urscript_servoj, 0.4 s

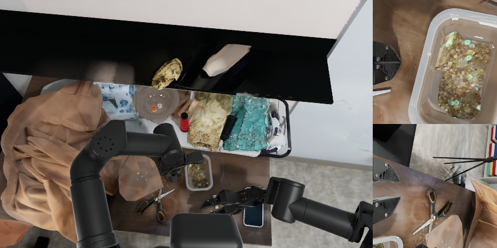R joints -70 -70 95 -137 -39 25 35, 245 -31 120, -17 69 -70, 97 23 -1, 24. L joints 79 159 55 -97 104 58 11, 388 111 14, 1 1 -100, -91 -41 -2, 1. Camera -2 40 1281, 46 3 -89, 10 -99 2
servoj([-1.2162, -1.2231, 1.6532, -2.3934, -0.6840, 0.4340, 0.6139]) # right
rq_move(198) # right
servoj([1.3795, 2.7732, 0.9607, -1.6857, 1.8174, 1.0132, 0.1927]) # left
rq_move(252) # left

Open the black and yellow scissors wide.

rq_move(197) # right
servoj([1.3735, 2.8211, 0.9518, -1.7260, 1.6620, 1.0010, 0.0720]) # left
rq_move(253) # left
